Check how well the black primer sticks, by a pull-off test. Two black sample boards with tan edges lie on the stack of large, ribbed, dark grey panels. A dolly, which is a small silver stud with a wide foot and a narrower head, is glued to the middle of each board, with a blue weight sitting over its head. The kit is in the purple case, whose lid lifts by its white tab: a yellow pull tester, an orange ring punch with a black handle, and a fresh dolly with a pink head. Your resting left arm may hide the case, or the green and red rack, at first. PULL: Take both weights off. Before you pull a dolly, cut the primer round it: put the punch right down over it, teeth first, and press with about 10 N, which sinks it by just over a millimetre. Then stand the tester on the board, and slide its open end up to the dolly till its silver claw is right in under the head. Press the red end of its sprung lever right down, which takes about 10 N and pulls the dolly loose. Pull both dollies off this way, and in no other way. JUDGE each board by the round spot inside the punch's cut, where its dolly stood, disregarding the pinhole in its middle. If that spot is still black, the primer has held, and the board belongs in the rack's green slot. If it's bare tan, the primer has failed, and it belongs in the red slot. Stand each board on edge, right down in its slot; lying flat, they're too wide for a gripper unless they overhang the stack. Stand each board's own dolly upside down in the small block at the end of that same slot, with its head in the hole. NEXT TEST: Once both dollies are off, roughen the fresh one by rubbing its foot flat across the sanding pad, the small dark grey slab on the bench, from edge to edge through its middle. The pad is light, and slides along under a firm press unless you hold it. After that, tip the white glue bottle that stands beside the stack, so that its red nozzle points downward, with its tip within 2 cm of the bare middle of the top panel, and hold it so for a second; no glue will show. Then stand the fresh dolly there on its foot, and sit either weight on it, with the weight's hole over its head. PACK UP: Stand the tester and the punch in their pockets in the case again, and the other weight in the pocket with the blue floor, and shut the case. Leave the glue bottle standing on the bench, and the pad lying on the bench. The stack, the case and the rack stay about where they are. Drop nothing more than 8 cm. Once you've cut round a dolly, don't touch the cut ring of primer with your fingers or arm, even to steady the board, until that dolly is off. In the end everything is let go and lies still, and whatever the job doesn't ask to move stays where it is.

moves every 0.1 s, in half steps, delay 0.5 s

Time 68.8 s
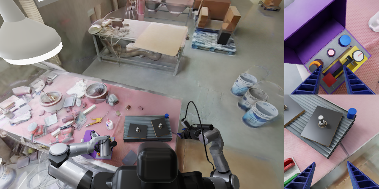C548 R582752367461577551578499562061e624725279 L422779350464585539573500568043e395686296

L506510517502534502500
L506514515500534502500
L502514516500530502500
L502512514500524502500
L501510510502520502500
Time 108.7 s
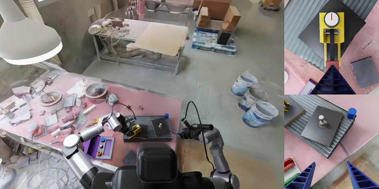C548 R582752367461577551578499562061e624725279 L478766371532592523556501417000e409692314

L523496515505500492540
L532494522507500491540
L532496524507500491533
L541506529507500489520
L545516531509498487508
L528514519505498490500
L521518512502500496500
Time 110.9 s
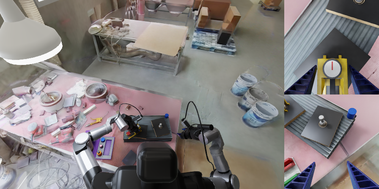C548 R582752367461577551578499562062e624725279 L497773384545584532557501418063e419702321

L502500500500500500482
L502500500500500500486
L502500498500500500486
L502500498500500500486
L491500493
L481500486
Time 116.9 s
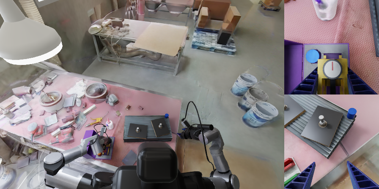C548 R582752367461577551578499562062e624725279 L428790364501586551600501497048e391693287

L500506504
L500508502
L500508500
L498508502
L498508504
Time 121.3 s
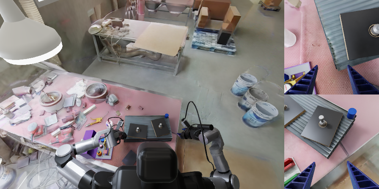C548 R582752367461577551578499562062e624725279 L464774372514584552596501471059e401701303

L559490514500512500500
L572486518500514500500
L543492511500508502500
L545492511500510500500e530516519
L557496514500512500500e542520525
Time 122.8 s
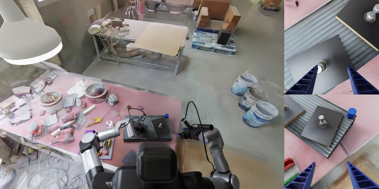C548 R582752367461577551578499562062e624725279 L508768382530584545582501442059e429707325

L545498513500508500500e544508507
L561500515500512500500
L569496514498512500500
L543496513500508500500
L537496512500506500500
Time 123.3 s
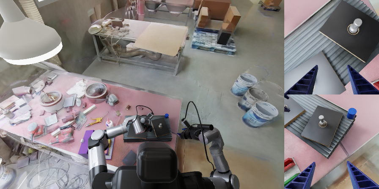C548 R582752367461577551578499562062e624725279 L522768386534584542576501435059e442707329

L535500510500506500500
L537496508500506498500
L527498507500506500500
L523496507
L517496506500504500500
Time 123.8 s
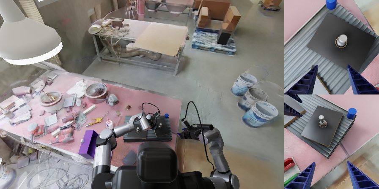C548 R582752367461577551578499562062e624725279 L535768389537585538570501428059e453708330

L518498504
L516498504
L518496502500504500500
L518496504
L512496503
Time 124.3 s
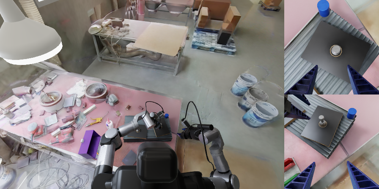C548 R582752367461577551578499562062e624725279 L541768390539585536566501425059e461707331

L504498500
hold
L504498498
L504498498
hold
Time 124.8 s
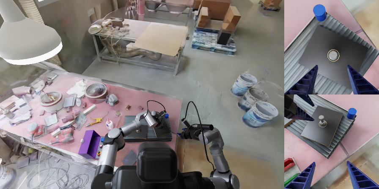C548 R582752367461577551578499562062e624725279 L545768391540585535565501424059e465706330

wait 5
L502504502500500500483
L504510504500500500483
L504510504500500500490
L504512504
L504514504
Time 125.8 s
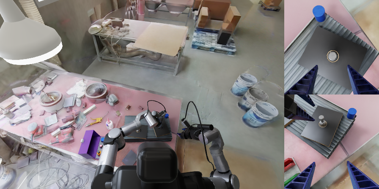C548 R582752367461577551578499562062e624725279 L545768391540585535565501424059e466706330

L502512502
L502512504
L504514504
L502512502
L502512504e504492500
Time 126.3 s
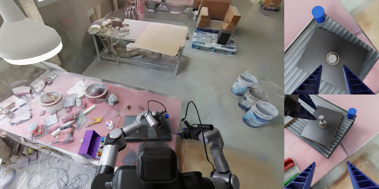C548 R582752367461577551578499562062e624725279 L547770392540584535565501424043e468707330

L504514504e508492501
L499510508
L502510504
L504510504
L504510504
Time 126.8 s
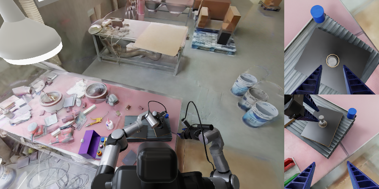C548 R582752367461577551578499562062e624725279 L548773393541585535565500424043e470707329

L504510504
L503512506
L504508504
L502504502
L500500502
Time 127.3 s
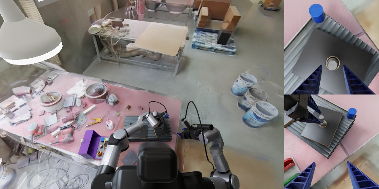C548 R582752367461577551578499562062e624725279 L549776394540585535565501424043e473707329

hold
hold
hold
L500500500500500500465
L500500500500500500465
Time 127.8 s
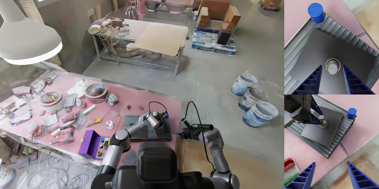C548 R582752367461577551578499562062e624725279 L550777395540585535565501424043e475707328

L500500500500500500479
L500500502500500500489
L500500502500500500489
L500500500500500500489
L500490498
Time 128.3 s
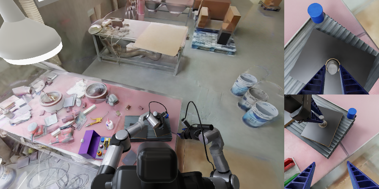C548 R582752367461577551578499562062e624725279 L550777395540585535565501424020e476707328

L500480498
L496468496
L493462493
L478458481
L465456468
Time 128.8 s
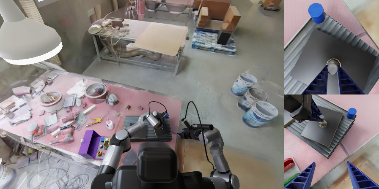C548 R582752367461577551578499562062e624725279 L549777395540585535565501424020e474706328

L479478476
L497496488
L500502496
L498504498
L498504500
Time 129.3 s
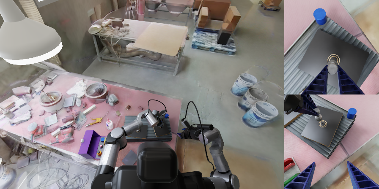C548 R582752367461577551578499562062e624725279 L544766392540585536566501425020e468704330

L498504500
L498504498
L500504498
L500504498
hold
hold
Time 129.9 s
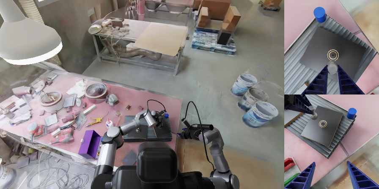C548 R582752367461577551578499562062e624725279 L544766391540584535565501424020e462703331

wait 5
R500500500500500500486 L493492493492498485490
R500500500500500500486 L487486487483496472490
R500500500500500500492 L483482488481492468490
L490480483482494466490
L488482485482494466490
L483482488481492468490
L485480486479494468490
L485480486482494466490
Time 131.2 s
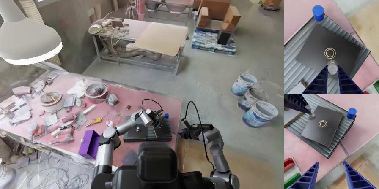C548 R582752367461577551578499562049e624725279 L542764388552580528566483426020e455707330

L483482488482492466490
L483482486479492468490
R476496499493496513500 L485480488481492468490
R454492501487492529500 L483480490481494468490
R445490506486492535500 L483482488479494468490
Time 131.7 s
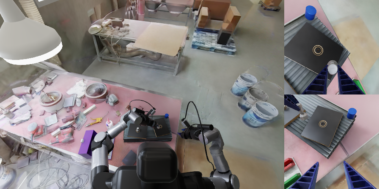C548 R582752367461577551578499562048e624725279 L539759384574565518559451436020e443715326

R445492506486492535500 L483484490479492468490e492548465
R445492504486490535500 L483484486479492468490e496550463
R445492504484490534500 L483482488480492466490
R445492504484492534500 L483482488482492466490
R445492504486492535500e481510526 L481484488479492468490
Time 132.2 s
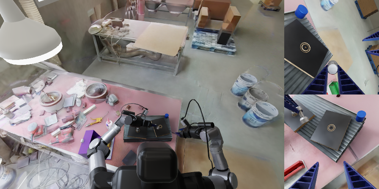C548 R574751367446572543574517565048e622726283 L535754380590542513543424450020e436725319

R445492502486490535500e479510526 L481484488479494468490
R447492504484490534500 L483484488481494468490
R449492504485492531500 L483486490481494472490
R457494503489494527500 L485488490485494476490
R466494502492494521500 L489488493488496481490
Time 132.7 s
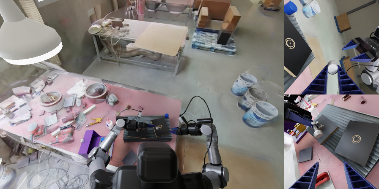C548 R559748368422555529558548566048e616730291 L531750376598516513519407468020e435736310

R482498502495496511500 L494492495493498489490
R484496500497496510500 L498496502
R482496500495496511500e499498506
R482496500495498511500e499496506
R488500503495498508500
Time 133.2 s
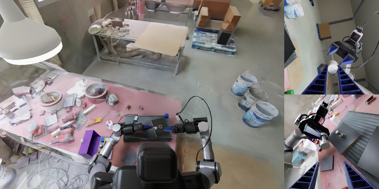C548 R547746368408535518538568563048e610733296 L528746373598494517497401484019e437743303

R486498500497498508500
R484496500497498508500
R486498500497498508500
R488498501497498508500
R494500499
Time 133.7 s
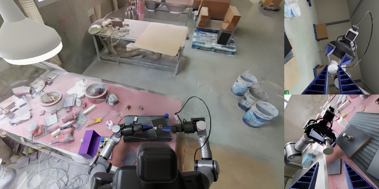C548 R544746369405527514530573561048e608734298 L527746373598493517495401484019e437744302

Re506494503
hold
hold
hold
hold
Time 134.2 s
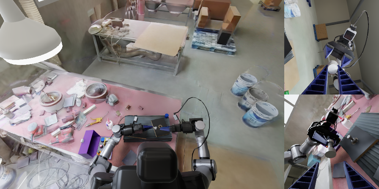C548 R541745369403522513525576560048e606734299 L527746373598493518495401484019e437744302

R494500501
R490500501
R488500501
R488502503
R488504503
R488502501
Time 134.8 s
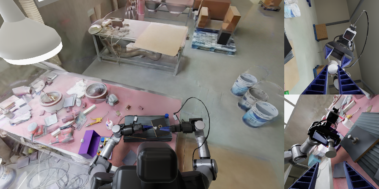C548 R540745369403522513525576560048e606734300 L527746373598493518495401484019e437744302

R488502501
R488502503
R488502503
R488502501
R486502500
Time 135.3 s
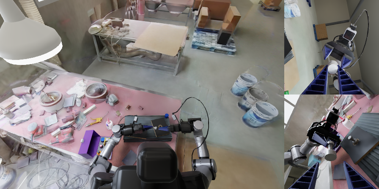C548 R538745369403522513525576560048e605735300 L527746373598492518495401484019e437744302

R488502501
R488502501
R488502501
R488502501
R488502501
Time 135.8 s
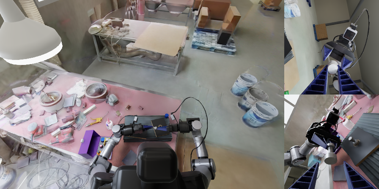C548 R535746370403522513525576560048e604735300 L527746373598492518495401484020e437744302

R486502502
R488502501
R494502499
hold
hold
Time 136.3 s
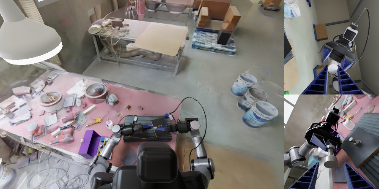C548 R532747370403522513525576560048e603736300 L527746373598492518495401484020e437744302

hold
R498502500500498500463
R498500500500498500463
R500498500500500500478
R500500500500500500487
R500500500500500500487
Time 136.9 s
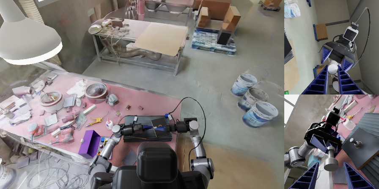C548 R531747370403522512525576560048e603736301 L527746373598492518495401484020e437744302

R500500500500500500487
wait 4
L500500500500500500523
L500500500500500500523
L500502500500500500516
hold
hold
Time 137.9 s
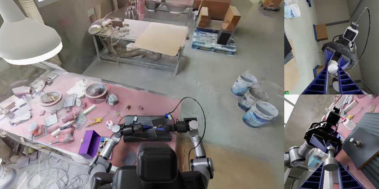C548 R531747370403522512524576560025e602736301 L527746373598492518495401484020e437744302

hold
hold
L471504511504500504500
L443506520505500511500
L441506526503498510500
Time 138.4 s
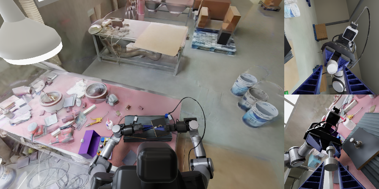C548 R531747370403522512524576560025e602736301 L527746373598492518495401484041e436743302

R517500494 L460512516508500519500
R536500486 L469518509513500530500
R549506471499500494490 L475514505515500532500
R553512460497498488490 L482516500515500532500
R536508470499498490490 L490510499508500521500
R514518461496498483490 L490508499508502521500
R506530442491496471490 L484516502513502528500
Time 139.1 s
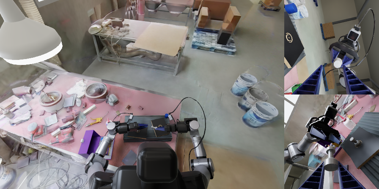C548 R534747369403522512524576560025e604736299 L516749377598507518511403478041e430739305

R503524458496496477490 L490506503510500519500
R501522458496496479490 L490510499508500519500
R504534444491496471490 L484516500513500528500
R503524458496496479490 L490508501510500519500
R501524458496496479490 L492508499510502519500e493488505
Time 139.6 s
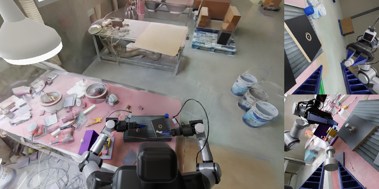C548 R542752358408538509536574557025e611734293 L511753378594529519534412468041e422733306

R504534444491496469490 L484516502511502529500e489482507
R501522458496494479490 L490506501508502519500
R501522456496494479490 L490506499510502519500
R506534442491496469490 L482518500513500530500
R503522456494494479490 L490506501510500519500
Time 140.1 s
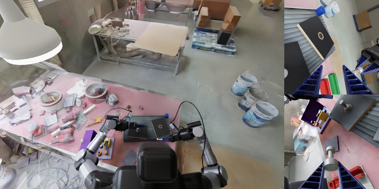C548 R543758347417556504549568554025e616731288 L508756378587545522550423461041e418727307

R503522456496494479490 L492508499508502519500
R506534444493496469490 L482516502511500527500
R501522456494494479490 L490506499510502519500
R501520458494494479490 L490508497510502519500
R506532444493496471490e508476519 L482516502511500529500
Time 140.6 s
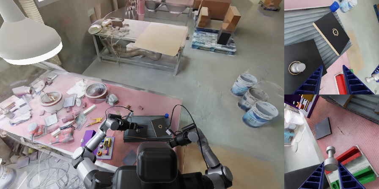C548 R544765335431573498561559553025e620727286 L505759378576560526564438455041e415723309

R501520456496494481490e510474515 L490510499508502519500
R503520458496494479490 L492508499508502519500
R504530446493494469490 L482516502513500530500
R499520456494492479490 L492506499510502519500
R501520458494494479490e492484533 L490508497508502519500
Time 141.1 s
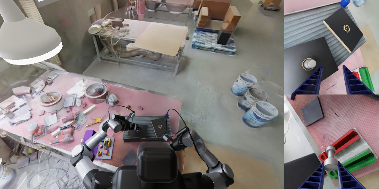C548 R546772323451587491573546551025e621725288 L500763379560573532576459450041e414718311

R506532446493496471490e483484546 L480516502511500529500
R505522458496494479490 L492508499508502519500
R503520456494494479490 L492508497508502519500
R506530446493494471490e459508548 L482514502511500527500
R501520458494494481490e473490543 L494510497508502519500
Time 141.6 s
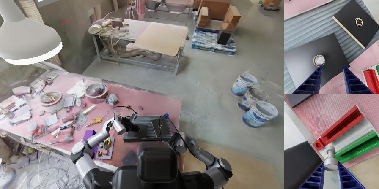C548 R546778312471594485580533551025e619723295 L497765379545580539582479447041e416715314

R506518464494494481490 L500504496503502506500
R507522458494496477490
R503522458494494479490
R503512476497496488490e476484534
R504510482497498490490e482472538
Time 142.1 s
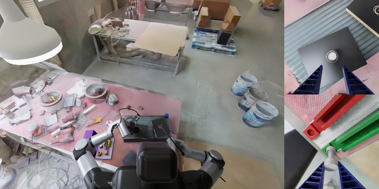C548 R547785300492597479583518553026e612723305 L493768380528585545584501446041e418713316

R508510483498498486490
R502510478497498490490
R504510482497498492490e479486524
R504508486497498492490e481476530
R505506490499498492490
